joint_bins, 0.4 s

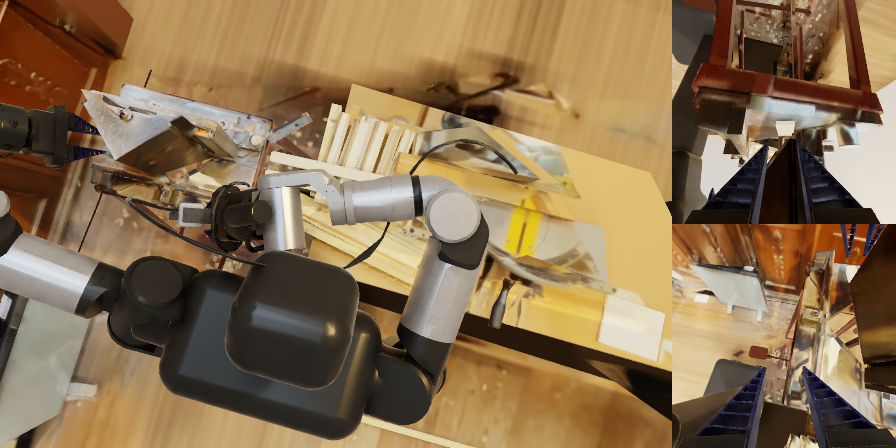R joints -109 -29 72 -115 -94 48 -81, 167 210 249, -17 63 -76, 97 25 -1, 43. L joints 120 115 82 -57 170 86 38, 265 491 186, 17 -59 -79, 96 28 0, 35. Camera 153 -55 1312, 7 2 -100, 27 -96 0

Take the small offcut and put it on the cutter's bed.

128 128 128 128 128 128 128 108 115 114 136 114 106 127 109 90
